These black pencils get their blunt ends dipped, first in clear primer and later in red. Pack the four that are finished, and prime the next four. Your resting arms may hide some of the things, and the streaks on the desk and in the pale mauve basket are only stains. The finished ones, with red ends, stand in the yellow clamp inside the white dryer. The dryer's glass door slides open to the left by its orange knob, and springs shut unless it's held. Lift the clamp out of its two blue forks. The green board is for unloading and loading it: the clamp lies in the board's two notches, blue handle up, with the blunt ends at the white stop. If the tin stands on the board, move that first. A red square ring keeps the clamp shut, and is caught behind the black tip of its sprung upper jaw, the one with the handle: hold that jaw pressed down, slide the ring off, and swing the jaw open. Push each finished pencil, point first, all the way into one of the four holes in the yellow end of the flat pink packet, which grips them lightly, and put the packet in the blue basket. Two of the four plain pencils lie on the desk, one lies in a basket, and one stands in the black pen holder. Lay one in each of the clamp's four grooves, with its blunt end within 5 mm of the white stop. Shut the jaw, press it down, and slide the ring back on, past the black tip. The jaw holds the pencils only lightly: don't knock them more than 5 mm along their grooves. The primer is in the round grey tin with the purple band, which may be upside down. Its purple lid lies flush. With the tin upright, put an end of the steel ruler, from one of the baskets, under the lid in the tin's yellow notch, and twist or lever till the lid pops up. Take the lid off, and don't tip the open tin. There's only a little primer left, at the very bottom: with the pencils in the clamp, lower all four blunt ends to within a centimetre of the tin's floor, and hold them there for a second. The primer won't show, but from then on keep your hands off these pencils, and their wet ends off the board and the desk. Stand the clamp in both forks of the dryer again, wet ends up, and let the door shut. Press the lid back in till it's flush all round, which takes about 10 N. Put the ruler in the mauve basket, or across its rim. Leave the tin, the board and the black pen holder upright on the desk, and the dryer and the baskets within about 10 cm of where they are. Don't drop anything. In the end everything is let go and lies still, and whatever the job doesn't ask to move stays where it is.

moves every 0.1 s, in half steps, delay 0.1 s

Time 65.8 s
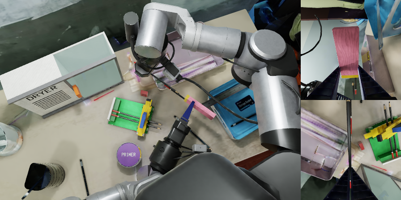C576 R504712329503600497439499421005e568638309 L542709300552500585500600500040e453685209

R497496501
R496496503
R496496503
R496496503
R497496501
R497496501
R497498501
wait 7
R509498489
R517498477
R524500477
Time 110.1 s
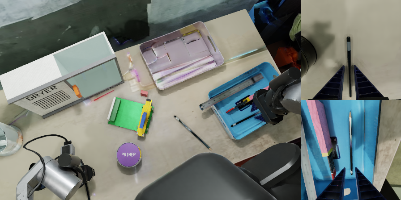C576 R602732294500600500544500410023e624599278 L443748237500600500596500528023e414651187

L501504498498500499478
L503502499500500500490
hold
hold
hold
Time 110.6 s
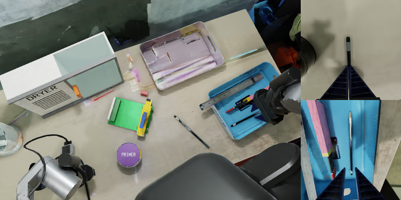C576 R602732294500600500544500410023e624600278 L443748237500600500596500528005e414651187

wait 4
R496524498 L500472500
R494548494 L501442503
R493548492 L497438510
R497534496 L500450532503490499497
R498530499 L500454550503480499497
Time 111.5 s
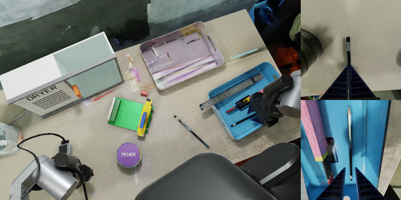C576 R602739293500600500544500410023e625606281 L443739237500600499596500529005e413647187

R497530496499498502500 L497452567506476501497
R497518496 L497470542504486502497
R500514500 L500474546502484501497
R500518500 L503472557502474501497
R500518500 L500470562504474500497e510512535
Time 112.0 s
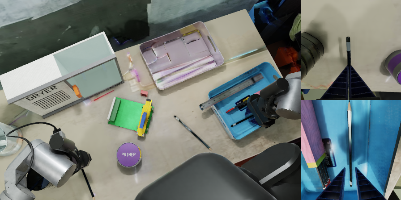C576 R601745293499600500545500410023e626611282 L443731249500600501589500546005e414646195

R500512500 L504474559504472500497e513514535
R499508502 L507476566505464498497
R498506499 L505482549503478499497
R498504499500500500477 L503484545503476499497
R500502500500500500477 L508482557503466499497
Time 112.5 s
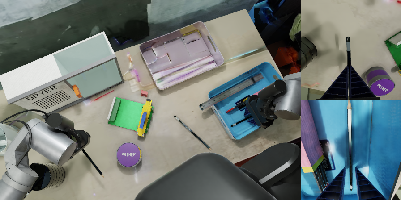C576 R601747293499600500545500410017e626613283 L444726263499600503575498567005e417648204

R500502500500500500489 L513480567505462498497
L513484564505460498497
L514490558505460498497
L515492556505462498497
L517496553505462498497
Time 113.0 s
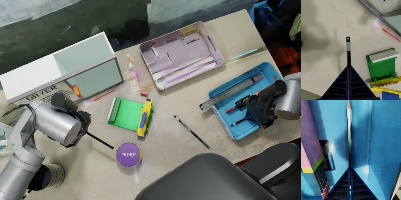C576 R601747293500600500544500410005e626613283 L448723277499600507547495588005e422650214

L516498550505460498497
L519502545504460497497
L520506543505462496497
L523510538506462497497
L525514534506462497497
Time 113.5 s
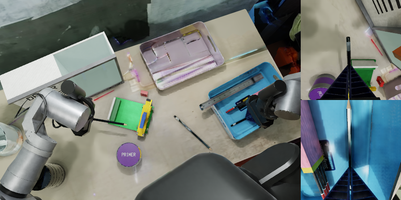C576 R601747293500600500544500410005e626613283 L453724289497599511509490599005e429653222

L529524525505462496497
L530534516503460495497
L547534510502482496497
L561530509501502498497
L544518506
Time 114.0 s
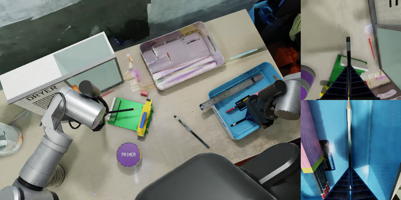C576 R601747293500600500544500410005e626613283 L462731294498599513486487598005e434658225

L544512504501516498497
L559510505500530500497
L551506503500524500497
L541502500500520500497
L541504495500522500497
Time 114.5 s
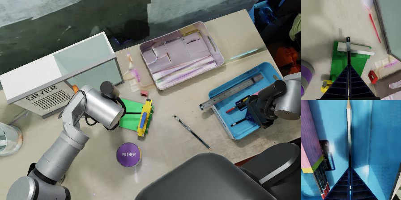C576 R601747293500600500544500410005e626613283 L475734295500599513504487599005e440660229

L547504494500522500497
L527500497500514500497
L521502495500512500497
L520504493500514500497e506512497
L524504490501514498497e506512497
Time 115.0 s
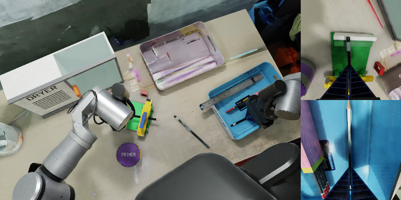C576 R601747293500600500544500410005e626613283 L483735293502599513519487597005e443661230

L518504492501510498497
L512502495500508500497
L502504492
L498504492500504500497
L494506490
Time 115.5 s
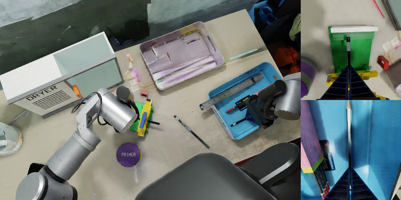C576 R601747293500600500544500410005e626613283 L485736292503599513524486596005e443662230

L495506488500504500497
L496504491
L497502496
hold
hold
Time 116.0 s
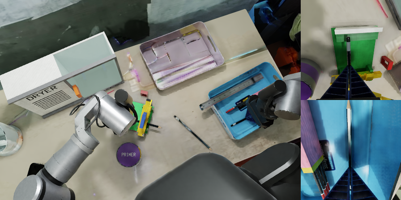C576 R601747293500600500544500410005e625611282 L484737290504599513526486596005e442663228

hold
R498470499 L499508497
R498440499 L497516496500502500497
R499446506 L496514495
R494446506 L492508498
R496434503 L490504501
R496426507 L490504501
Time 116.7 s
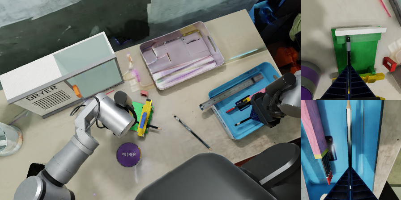C576 R602733292500600499544500410005e624601278 L483739290504599513527486595005e442663228

R495454504 L495502502
R484454507500502500496 L497500501500500500514
R473442508500504500496 L497500501500500500509
R467432514503504499496 L497500501500500500505
R454444513502506501496
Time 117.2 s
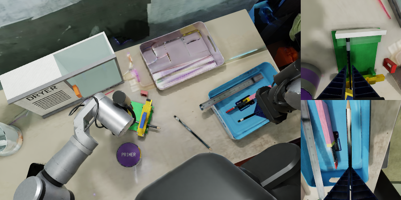C576 R599720293500600499542499409005e622590273 L483739290504599513528486595013e441663228

R440454517502508501496
R436458517502510501496e488486500
R457472513e490488501
R457480511500506500496 L492480498
R443478512500510500496 L486462497
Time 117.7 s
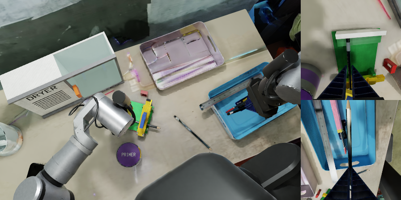C576 R586710296501600499533499405005e620587272 L482739289504599513528487595013e440663227

R427474517502510501496 L484448500
R454482513 L493466501
R451486514501504503496 L479474488502510501516
R438486516502510501496 L462474470502520501516
R422484521504512502496 L451470464501522503509
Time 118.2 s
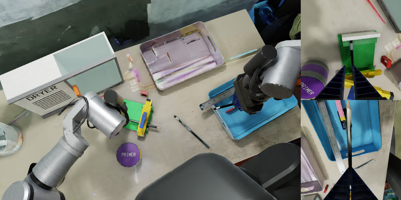C576 R574706298501600499525499403005e621592276 L477731287504599513532486594023e436659225

R451488514502506501496 L475482475499512502500
R450492516501506503496 L477484476500514500500
R437494518502512501496 L467482465500520500500
R422494521504512502496 L453478460501522503500
R448494515502506501496 L475486475501514503500
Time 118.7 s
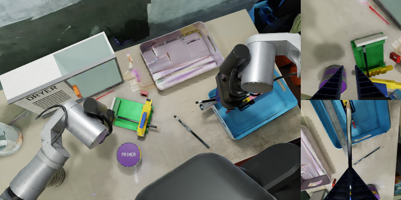C576 R557705302501600499513499401005e620610287 L466725278505599512550487586028e426655217

R448496515501506503496 L475486475502514501500
R437500518502512501496 L465482465500522500500
R424502517502512501496e449592547 L453480460499522502500
R452500512502506501496e465558526 L474486477501514503500
R451502514501508503496 L475486475502514501500
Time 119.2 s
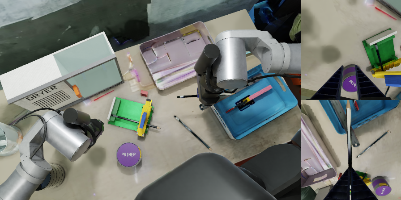C576 R544706305500600499506499400005e611629297 L457722270505599511562488578028e419650208

R441508520502512501496 L465482465502520501500
R427512517500512500496 L453480460501522503500
R455506512500508500496 L477486476499514502500
R455510512502508501496 L474486477500514500500
R446518516502512501496 L464482466500520500500
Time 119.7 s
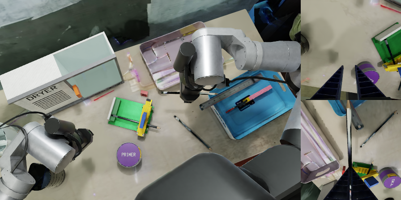C576 R531708308500600499496499400005e600638303 L450718263505599511573489567028e415646200

R430520514500512500496 L452478460501522503500
R459512512501508498496 L475486475501514503500
R457516511500508500496e459502512 L475486475502514501500
R448526515500512500496e449506510 L467482465500520500500
R436530517502512501496 L453480460499522502500e492478452
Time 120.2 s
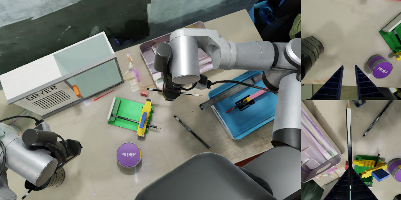C576 R518713311500600499487499401005e588643306 L441714255506599510584490554028e411640191

R460518510502508501496 L474488477501514503500e496492470
R463522509500506500496 L473488474502512501500
R451536514500510500496 L465482465500520500500
R440544513500512500496 L452478460499522502500
R465526510501506498496 L471486477501512503500
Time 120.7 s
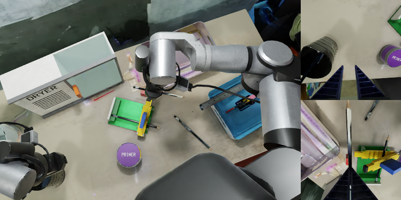C576 R504723314500600499477499403005e574649306 L430709245507599509593491536028e410633179

R467524498500504500496 L469486474501514503500
R457532487502506501496 L460482462502524501500
R453536481 L453480460502520501500
R463530472 L453480460499520502500
R467524464 L451478457499524502500
